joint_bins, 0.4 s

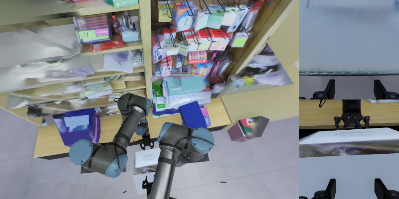R joints 69 -182 -102 -32 72 164, -121 -15 361, 77 2 -64, 3 -100 1, 60. L joints -114 -200 -78 -40 68 162, 107 -11 235, -80 -4 -60, -5 100 0, 60. Camera -154 -39 1804, 47 -2 -88, -9 -100 -2

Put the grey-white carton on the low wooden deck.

125 128 123 134 126 126 175 131 132 128 124 131 130 173
